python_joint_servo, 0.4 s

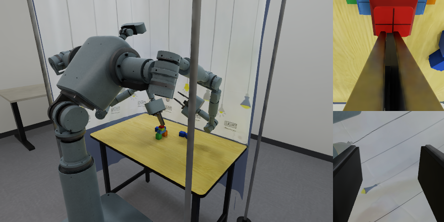R joints 25 95 -76 -45 -90 101 139, 528 -48 307, -7 91 41, 44 -34 83, 45. L joints -152 -100 133 -102 -24 97 -142, 437 14 113, 1 -49 -87, 100 0 1, 0. Camera -547 -847 686, 72 60 -34, 64 -77 0
right.servo_j([0.445, 1.660, -1.326, -0.791, -1.574, 1.756, 2.429])
right.gripper.move(0.045)
left.servo_j([-2.644, -1.738, 2.322, -1.772, -0.419, 1.693, -2.476])
left.gripper.move(0.000)

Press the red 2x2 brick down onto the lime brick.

right.gripper.move(0.044)
left.servo_j([-2.650, -1.732, 2.311, -1.768, -0.426, 1.692, -2.470])
